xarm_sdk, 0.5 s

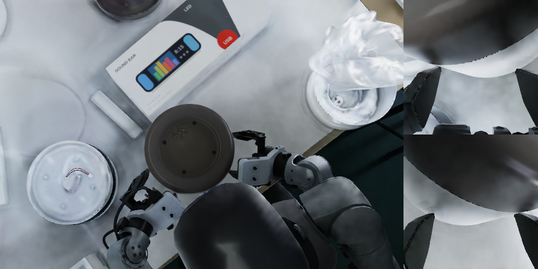R 156 -96 89, 66 47 -59, 74 -55 39, 72. L 188 62 88, 43 -64 -64, -89 -17 -43, 72. Camera 109 17 987, 13 -9 -99, -57 -82 0
right.set_servo_cartesian([155.9, -96.5, 88.8, 146.7, -44.9, 78.5])
right.set_gripper_position(751)
left.set_servo_cartesian([188.2, 62.0, 88.3, -146.2, -39.8, -102.6])
left.set_gripper_position(752)

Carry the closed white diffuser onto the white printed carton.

right.set_servo_cartesian([157.1, -91.9, 94.8, 145.2, -45.8, 80.6])
right.set_gripper_position(738)
left.set_servo_cartesian([186.8, 57.4, 92.3, -144.7, -40.8, -104.6])
left.set_gripper_position(740)
